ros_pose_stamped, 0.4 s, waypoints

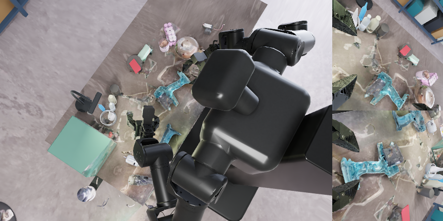R 258 -218 86, 30 55 -78, 87 -48 -1, 65. L 332 82 174, 47 -44 -77, -83 -52 -21, 86. Camera 81 267 1487, 12 -19 -97, -84 -54 0
right_pose: {position: {x: 0.2581, y: -0.2179, z: 0.0862}, orientation: {x: -0.813, y: -0.478, z: -0.285, w: 0.171}}
right_gripper: {position: 0.0651}
left_pose: {position: {x: 0.3317, y: 0.0816, z: 0.1743}, orientation: {x: 0.804, y: -0.487, z: 0.334, w: 0.072}}
left_gripper: {position: 0.0856}

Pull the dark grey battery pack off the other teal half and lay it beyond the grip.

right_pose: {position: {x: 0.2630, y: -0.2202, z: 0.0839}, orientation: {x: -0.808, y: -0.490, z: -0.279, w: 0.171}}
right_gripper: {position: 0.0645}
left_pose: {position: {x: 0.3077, y: -0.0051, z: 0.1225}, orientation: {x: 0.686, y: -0.683, z: 0.235, w: 0.091}}
left_gripper: {position: 0.0859}
